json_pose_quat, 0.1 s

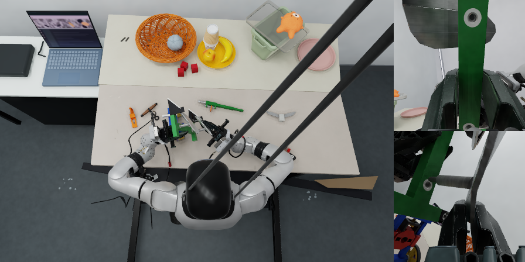R 268 15 204, 39 81 43, 53 -58 62, 4. L 233 78 240, 10 -82 56, -98 -19 -11, 20. Camera -37 39 1046, 31 0 -95, 1 -100 1
{"right": {"position": [0.268, 0.015, 0.204], "rotation": [0.153, -0.315, -0.432, -0.831], "gripper": 0.004}, "left": {"position": [0.233, 0.078, 0.240], "rotation": [0.544, 0.329, -0.333, 0.696], "gripper": 0.020}}

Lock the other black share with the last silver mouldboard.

{"right": {"position": [0.274, 0.015, 0.202], "rotation": [0.134, -0.320, -0.437, -0.830], "gripper": 0.000}, "left": {"gripper": 0.000}}
